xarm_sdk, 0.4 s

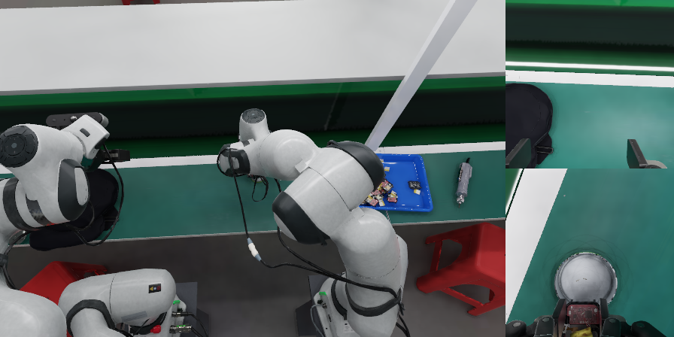R 470 -36 40, -1 -1 -100, -91 -41 2, 35. L 347 371 387, 46 2 -89, 4 -100 0, 90. Camera -99 6 1113, 48 -3 -88, -6 -100 1
right.set_servo_cartesian([470.0, -35.5, 40.3, 178.9, -0.4, -66.0])
right.set_gripper_position(336)
left.set_servo_cartesian([347.1, 371.1, 386.5, 180.0, -27.5, 2.1])
left.set_gripper_position(850)

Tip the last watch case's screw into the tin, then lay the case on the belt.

right.set_servo_cartesian([474.2, -35.3, 56.5, 179.9, 14.8, -66.0])
right.set_gripper_position(185)
